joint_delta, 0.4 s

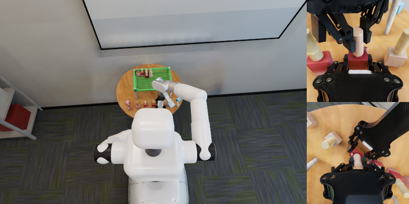R joints 92 2 -126 -52 -48 -60 15, 496 -54 72, 0 0 -100, -55 83 0, 17. L joints -27 5 74 -66 -47 -2 52, 491 -55 19, 89 -10 -44, -11 -99 1, 31. Camera -194 -13 1340, 48 1 -88, -1 -100 -2

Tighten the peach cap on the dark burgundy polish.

R502504500493505505509483 L499500500499501502502469
